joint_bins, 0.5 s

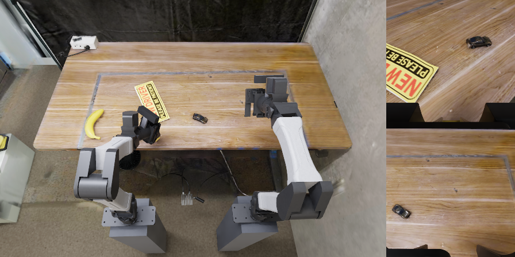R joints 0 72 71 -42 0 0, 333 -248 227, 73 1 -68, 1 -100 0, 74. L joints -4 85 35 8 29 23, 342 160 49, 62 -53 -58, -64 -77 1, 23. Camera -195 25 965, 52 -3 -85, -3 -100 2

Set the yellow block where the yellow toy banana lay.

128 128 128 128 128 128 255 128 128 128 129 128 127 0
